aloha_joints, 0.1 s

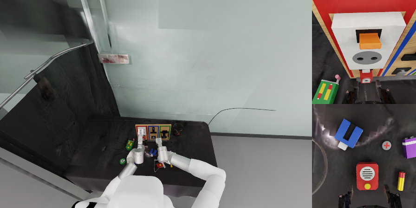R joints 64 35 -84 -103 141 33 -78, 377 -76 65, 16 4 -99, 24 -97 0, 63. L joints -16 4 32 -96 -40 42 53, 535 82 100, 79 6 -61, 9 -100 2, 37. Camera -41 -64 1186, 67 5 -74, 8 -100 1
[-0.287, 0.064, 0.565, -1.667, -0.704, 0.739, 0.923, 0.53, 1.121, 0.606, -1.463, -1.803, 2.454, 0.585, -1.369, 0.90]

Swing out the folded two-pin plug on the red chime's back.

[-0.288, 0.066, 0.567, -1.665, -0.707, 0.738, 0.925, 0.54, 1.121, 0.603, -1.465, -1.799, 2.452, 0.585, -1.368, 0.91]
